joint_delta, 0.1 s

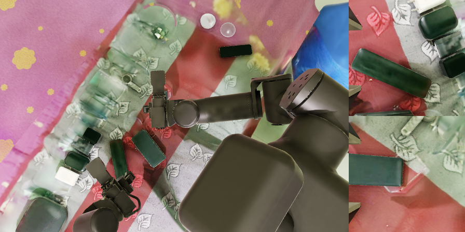R joints -8 -18 45 -85 -92 -5 -76, 341 -141 54, 17 -20 -97, -76 -65 0, 81. L joints -11 42 -47 -106 83 50 51, 293 159 89, 25 -6 -97, -26 -97 0, 77. Camera 155 28 1224, 11 -15 -98, -80 -60 0

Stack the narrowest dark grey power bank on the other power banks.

R498510497508503490496501 L504512504495502499493501
